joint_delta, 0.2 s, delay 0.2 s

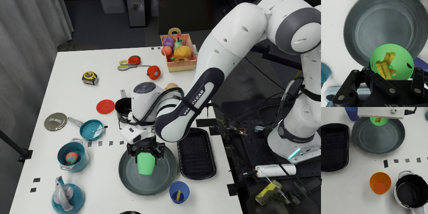R joints -21 29 22 -119 9 148 -89, 600 50 119, 4 26 -96, -98 18 0, 73. Camera 584 453 974, -6 -62 -78, -100 9 0

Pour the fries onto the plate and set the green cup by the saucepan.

R485517516508514512472460
